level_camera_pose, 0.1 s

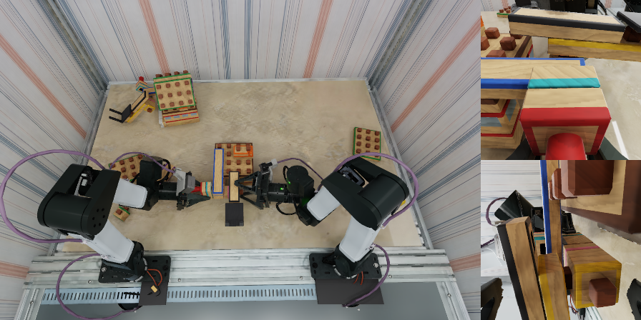R -5 757 324, -97 17 15, 17 99 -4, 88. L -112 782 325, 97 24 4, 4 -1 -100, 31. Camera 845, -1 87 49, 100 1 0
R499689331403517515517599496088 L472695331597524504504499400031

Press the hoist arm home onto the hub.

R497690331403517516517598496089 L472695331597524504504499400000
